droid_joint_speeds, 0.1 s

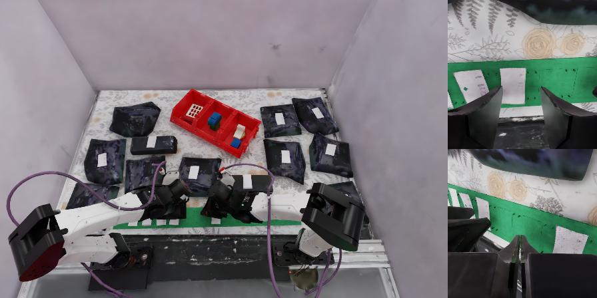R joints 63 88 36 4 3 68, 146 31 37, 35 57 -74, 2 -79 -61, 0. L joints -55 73 36 -36 -15 -53, 144 130 33, 38 -8 -92, 0 -100 8, 48. Camera -126 -34 912, 52 -1 -85, -2 -100 0

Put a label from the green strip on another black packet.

[0.00, 0.00, 0.00, 0.00, 0.00, 0.00, 1.00, -0.01, 0.01, 0.01, 0.00, 0.00, -0.01, 0.47]
